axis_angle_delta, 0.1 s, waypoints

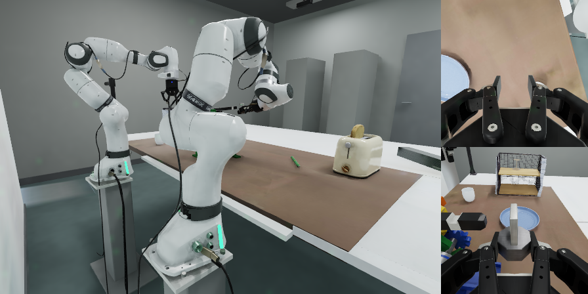R 596 34 244, 2 95 -31, 100 -1 4, 43. L 344 403 270, 0 0 -100, -90 43 0, 43. Camera -346 -914 327, 62 75 -22, 77 -64 0

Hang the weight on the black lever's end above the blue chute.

right position: -0.7 1.1 -0.6; rotation: 0.95 0.28 -0.15 3.6; gripper: 0.3
left position: 0.0 0.0 0.1; rotation: 0.21 0.60 -0.77 0.3; gripper: 4.3
